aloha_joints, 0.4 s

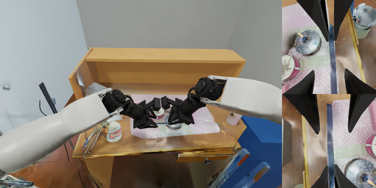R joints -85 -52 93 109 -40 -42 45, 551 -67 123, 10 47 -88, 99 -1 11, 9. L joints 57 48 -66 -107 31 31 45, 555 1 120, 13 -74 -66, -98 1 -20, 44. Torso joints -438. Base. Camera 155 61 576, 79 0 -61, 0 -100 0
[0.997, 0.838, -1.147, -1.875, 0.535, 0.541, 0.784, 0.48, -1.480, -0.915, 1.617, 1.898, -0.693, -0.738, 0.787, 0.10, -0.438, 0.000, 0.000, 0.000]

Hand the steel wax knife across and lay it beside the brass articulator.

[0.998, 0.838, -1.151, -1.874, 0.533, 0.534, 0.791, 0.42, -1.481, -0.916, 1.616, 1.898, -0.693, -0.740, 0.787, 0.05, -0.438, 0.000, 0.000, 0.000]
